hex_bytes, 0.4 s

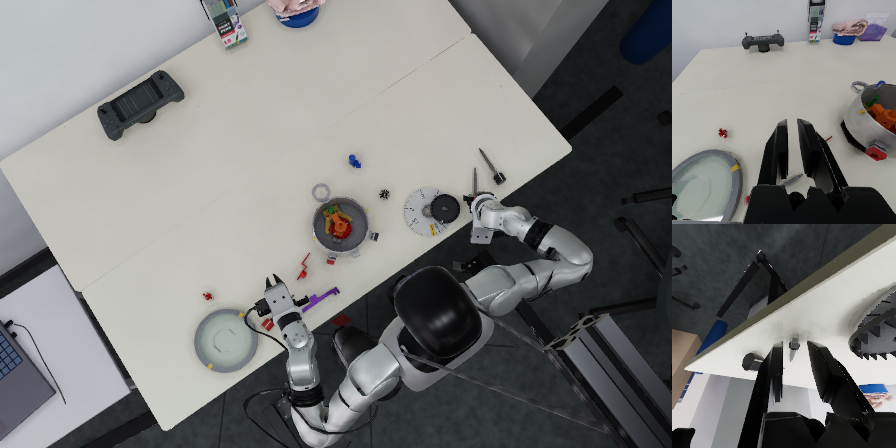R 331 1422 348, 1 90 44, -100 -1 5, 24. L -148 1303 136, -38 42 82, 91 0 42, 10. Camera 1440, -1 98 20, 100 1 0

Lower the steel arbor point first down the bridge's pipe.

7F98068077FC805808FFF800800800800800800E48
